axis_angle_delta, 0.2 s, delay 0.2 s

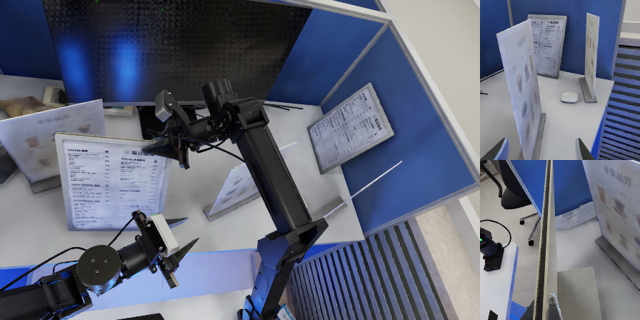R 349 -34 322, -10 90 -42, 94 -5 -33, 5. L 186 -113 257, 42 -91 -3, -91 -42 1, 45. Camera 10 -7 878, 46 -33 -82, -15 -94 30

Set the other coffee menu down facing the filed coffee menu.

right position: -1.0 0.5 2.3; rotation: 0.86 0.32 0.40 6.2; gripper: 0.0
left rotation: 0.35 0.88 0.32 0.1; gripper: 4.6
